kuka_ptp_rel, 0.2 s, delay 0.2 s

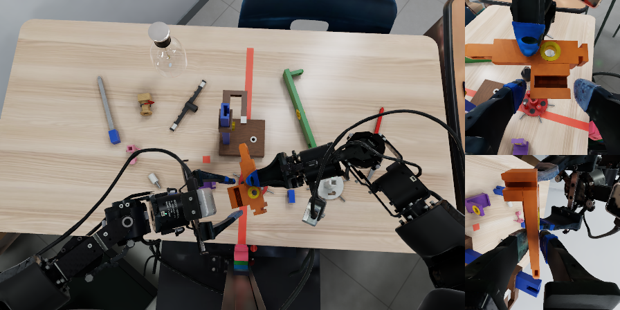R joints 35 44 -56 86 -59 -7 68, 216 -13 216, -25 89 -38, -14 36 92, 10. L joints 4 -57 39 115 -24 -26 0, 187 14 202, 28 -89 -36, -96 -28 -6, 52. Camera 143 19 762, 22 1 -98, 6 -100 0

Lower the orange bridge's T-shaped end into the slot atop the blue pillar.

R: PTP_REL {A1 -1.54, A2 1.84, A3 0.95, A4 2.62, A5 0.88, A6 1.40, A7 -3.80}
R: GRIP(0.0)
L: PTP_REL {A1 7.80, A2 -10.80, A3 -3.16, A4 0.22, A5 -1.62, A6 5.76, A7 -12.08}
L: GRIP(59.5)
